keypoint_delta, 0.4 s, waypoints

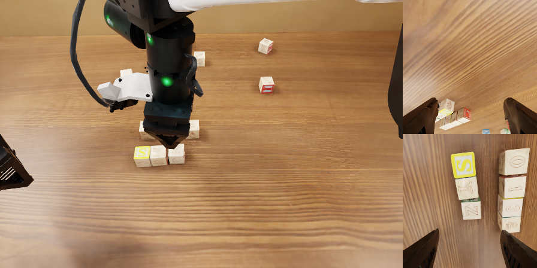R -53 344 282, -7 100 0, 6 0 100, 62. L -288 331 198, 18 97 17, -73 2 69, 62. Camera 442, 0 79 62, 100 1 0

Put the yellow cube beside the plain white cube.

R500476501499499494501501502 L500501499497500504502500496
